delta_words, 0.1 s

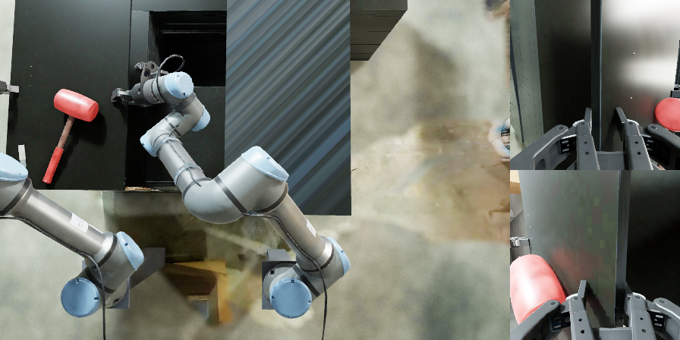R -452 1438 341, -78 63 0, 63 78 -1, 42. L -806 1431 374, 72 70 4, 70 -72 1, 32. Camera 1653, 0 100 7, 100 0 0

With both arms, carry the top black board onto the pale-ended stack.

R left 5 down 53 away 15 tipaway 1 ccw 1 close 39 L right 5 down 65 away 16 tipnear 1 tipright 2 close 31
